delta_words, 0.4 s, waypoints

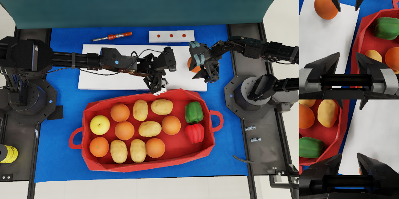R 170 841 372, -51 85 -15, -25 2 97, 33. L 63 842 349, 58 81 11, 21 -2 -98, 35. Camera 977, 0 95 30, 100 0 0

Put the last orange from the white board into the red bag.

R right 87 down 21 away 89 tipaway 1 cw 5 tipright 3 open 1 L right 86 down 16 away 98 tipaway 2 cw 3 tipright 3 close 1
